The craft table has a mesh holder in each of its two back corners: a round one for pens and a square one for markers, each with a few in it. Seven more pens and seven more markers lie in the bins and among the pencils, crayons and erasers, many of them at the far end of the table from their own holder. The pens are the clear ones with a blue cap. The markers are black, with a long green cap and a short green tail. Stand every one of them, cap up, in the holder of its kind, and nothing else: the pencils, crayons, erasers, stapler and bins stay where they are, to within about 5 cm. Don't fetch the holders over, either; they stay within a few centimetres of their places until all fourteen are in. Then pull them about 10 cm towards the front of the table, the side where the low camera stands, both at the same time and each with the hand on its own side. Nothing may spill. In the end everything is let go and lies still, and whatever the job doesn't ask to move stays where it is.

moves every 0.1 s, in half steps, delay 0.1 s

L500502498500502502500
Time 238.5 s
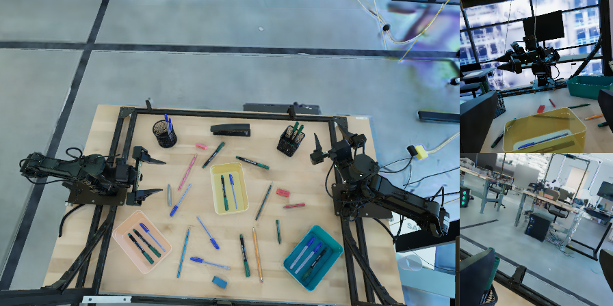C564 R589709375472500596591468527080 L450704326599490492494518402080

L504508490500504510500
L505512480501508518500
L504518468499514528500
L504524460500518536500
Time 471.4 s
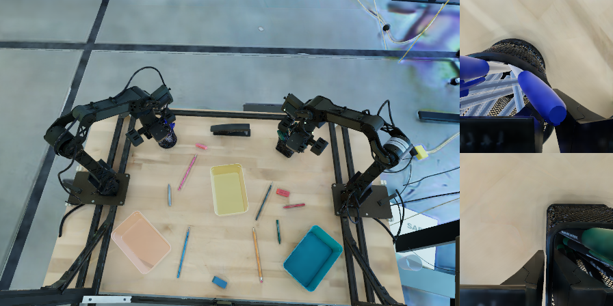C564 R569742376501600498423502564003 L427740382496600498425496435005

hold
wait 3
R500498496 L500498496
R500498492 L500496492
R499498480 L497498482
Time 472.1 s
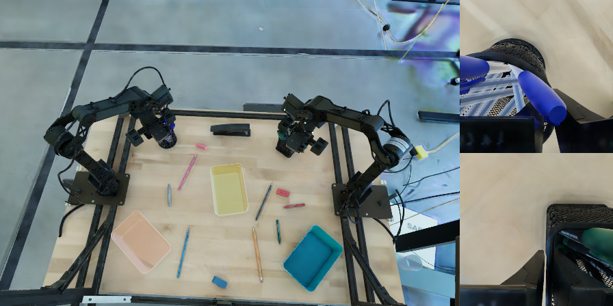C564 R569741375501600498423502564003 L427740382496600498425496435005

R499500472 L499498474
R501500480 L499498482
R501500482 L499498482
R501502476 L499500478
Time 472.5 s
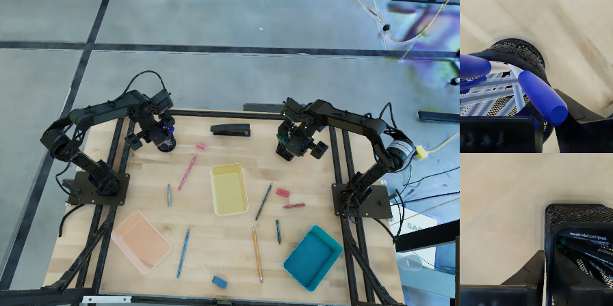C564 R569741371501600498423502564003 L426740378496600498425495435005

R499500480 L501500482
R499500480 L499500482
R499502474 L499498476
R499500482 L499498482
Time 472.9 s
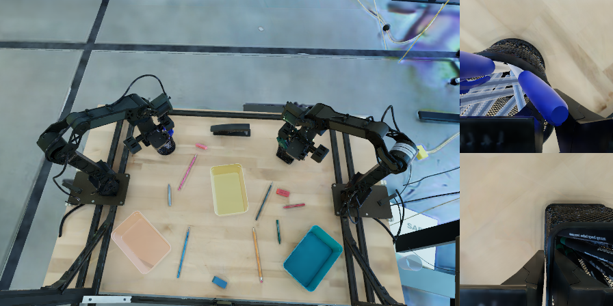C564 R569741367501600498423502564003 L426740373496600498424495435005

R499500482 L499498482
R501500474 L499498478
R501500480 L501500482
R499502482 L499500482
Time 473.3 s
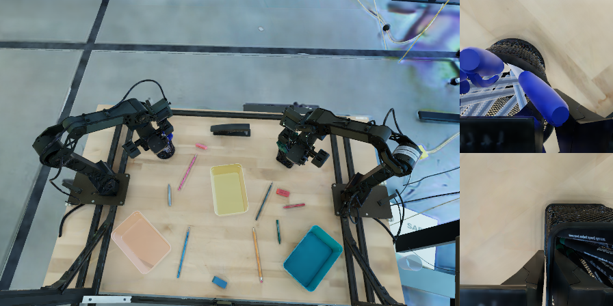C564 R569741363501600498424502564003 L426740369495600498425495434005

R499500476 L499498476
R499500482 L501498484
R499500480 L499498484
R499500474 L499498478
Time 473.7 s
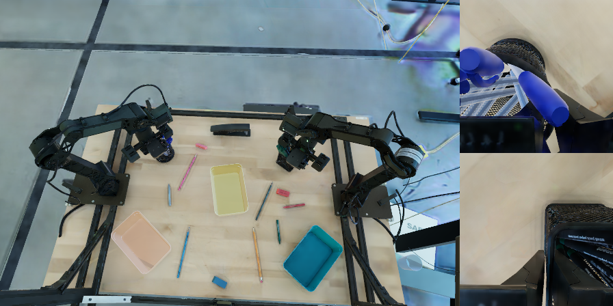C564 R568741360501600499423502564003 L425740366496600498425495435005

R501500480 L499500482
R499500482 L499500482
R499500476 L499498476
R501500480 L501498482
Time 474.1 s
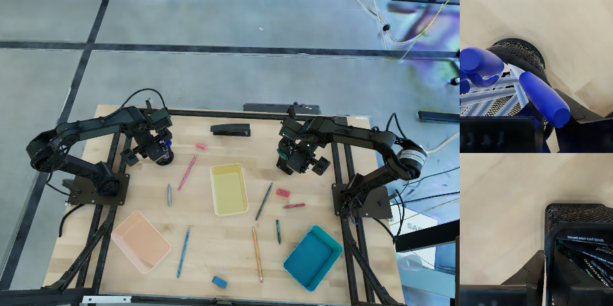C564 R568741356501600499423502564003 L425740362496600498424495435005

R499500486 L499500488
R499502488 L500500490
R499502484 L501500486
R501502484 L501500486
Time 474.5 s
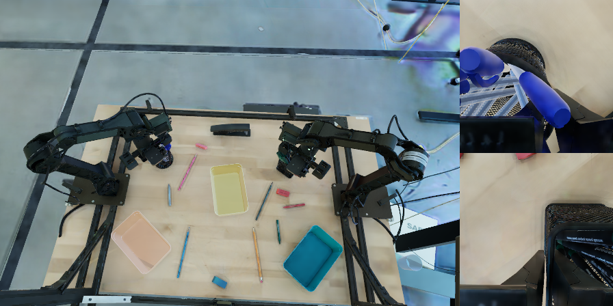C564 R568741352501600499423502564003 L425740359495600498425496435005

R502502490 L500500492
R502502496
hold
hold
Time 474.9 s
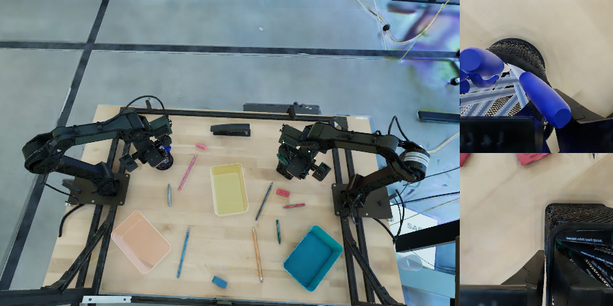C564 R568741351501600499424502564003 L425740358496600499425496434005

R500500498500500498516 L500498500500500498516
R502500500500500498516 L500500500500500500516
R500500500500500500513 L500500500500500500512
hold
hold
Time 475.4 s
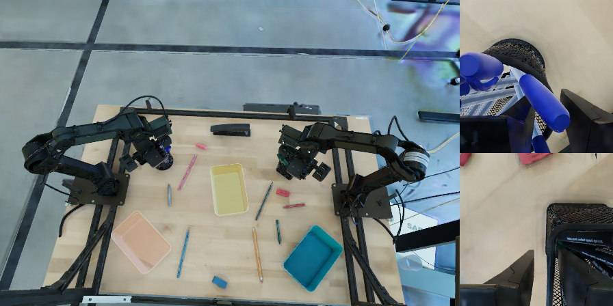C564 R568741351502600499423502564018 L425740358496600498424496435019

L500500500
R500488500 L500488500
R500476500 L500478500
R498470500 L502470500
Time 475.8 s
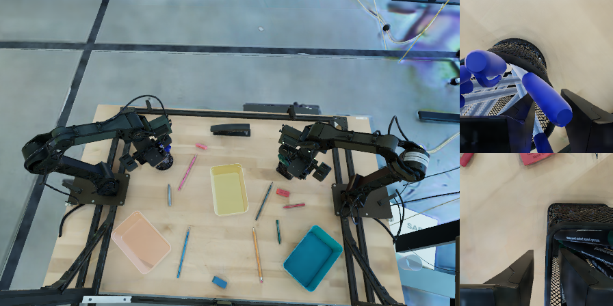C564 R568740351503600498423503564018 L425739358496600499425496434019

R498468502 L500470500
R498468502 L502468502
R498468500 L500470500
R498468500 L500470500
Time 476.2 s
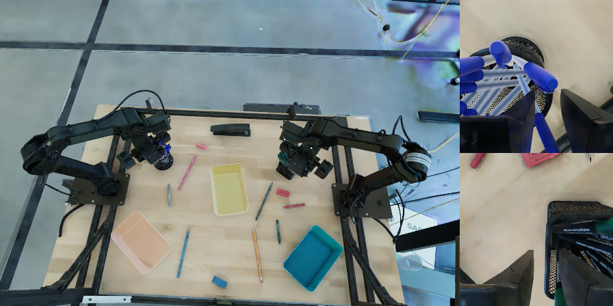C564 R568734351503600498423503564018 L425732358496600498425496435019

R498468502 L500470500
R498468502 L500470500
R498468502 L500470500
R498468500 L500470500
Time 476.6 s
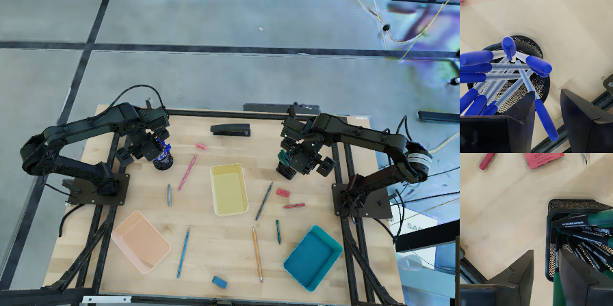C564 R568728351503600498423504564018 L425727358496600498425496435019

R498468500 L500470500
R498468502504500506500 L500470500502500494500
R496468502507500512500 L502472502506500490500
R496468502509500514522 L502472502507500488521
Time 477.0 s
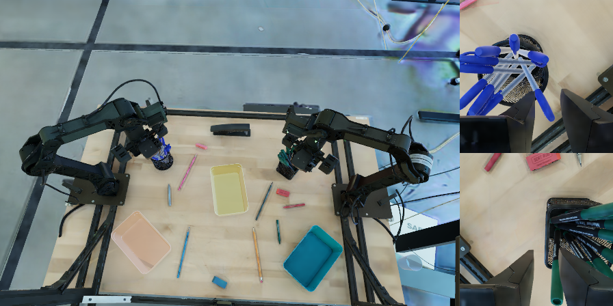C564 R568723351501600499423501564018 L425722358498600499425498434019

R498468502509500514522 L500470500507500488521
R498468502509500516514 L500470500509500486513
R498468502509500516500 L502470500509502486500
R498480500504500510500 L500482500506500492500
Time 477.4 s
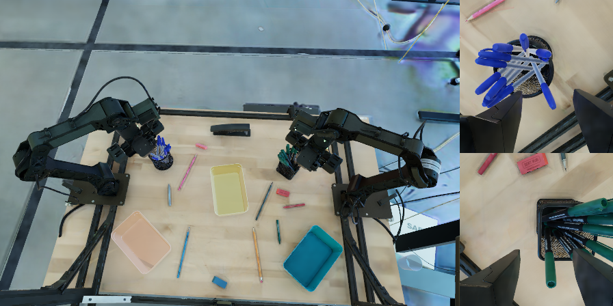C564 R568717351492600504424491564039 L426716358507600505425509434040

R498490502 L500492502
hold
R498496502
hold
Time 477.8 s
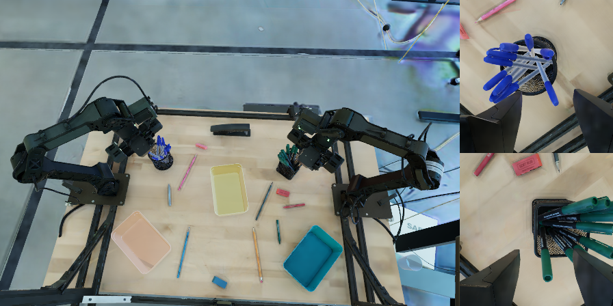C564 R567716351489599506424488564040 L426714358510599507425512435040

hold
hold
hold
hold
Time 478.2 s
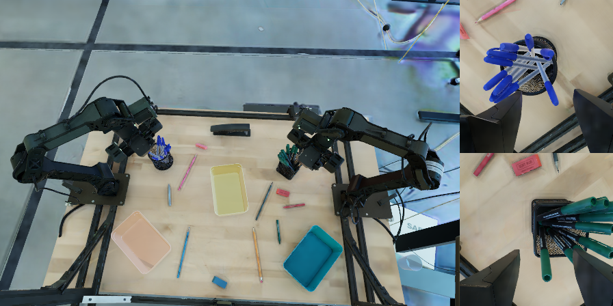C564 R567715351489599506424488564040 L426714358510599507425512435040

hold
hold
hold
hold
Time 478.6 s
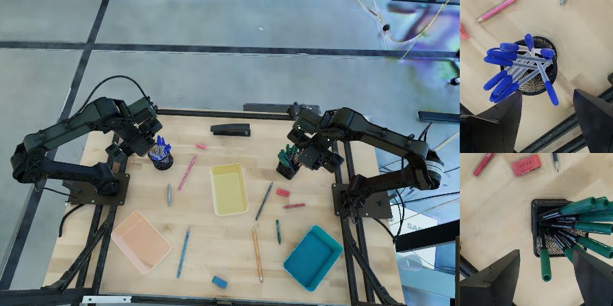C564 R567715351489599506424488564040 L426714358510599507425512435040

hold
hold
hold
hold
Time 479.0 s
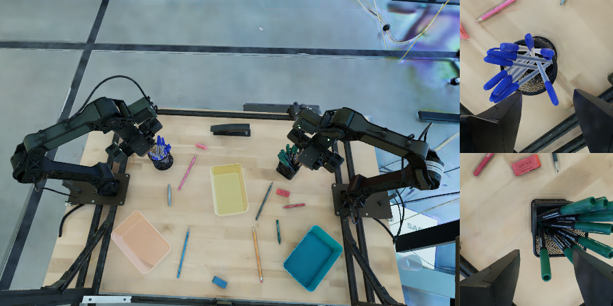C564 R567715352489599506424487564040 L426714358510599507425512435040

done
